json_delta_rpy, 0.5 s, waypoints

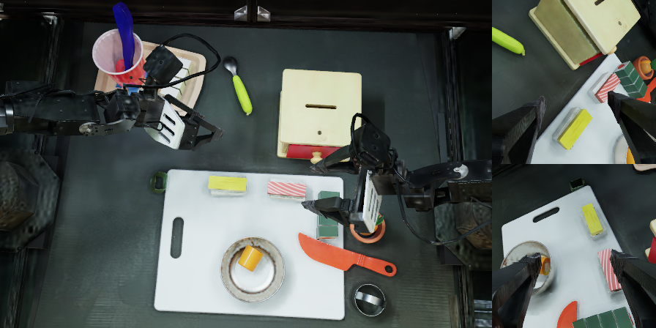R 14 -112 192, 6 86 -52, 91 -26 -32, 62. L 123 68 163, 21 -75 -63, -59 -60 53, 58. Camera -143 -11 924, 25 1 -97, 4 -100 0

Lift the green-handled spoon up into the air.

{"left": {"position": {"x": 62.3, "y": -23.3, "z": -34.8}, "rotation": {"roll": 17.2, "pitch": 19.3, "yaw": 21.1}, "grip": 0.86}}
